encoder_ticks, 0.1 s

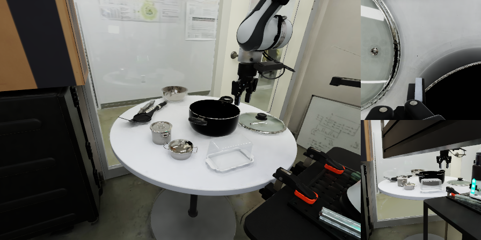R joints -3 10 -6 -135 3 144 -12, 495 -79 159, -3 1 -100, -2 100 1, 66. Camera 44 552 423, 74 -50 -44, -55 -83 2
2014,2164,1978,507,2078,3692,1910,66

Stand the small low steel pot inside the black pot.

2085,2123,2019,455,2060,3726,2046,66
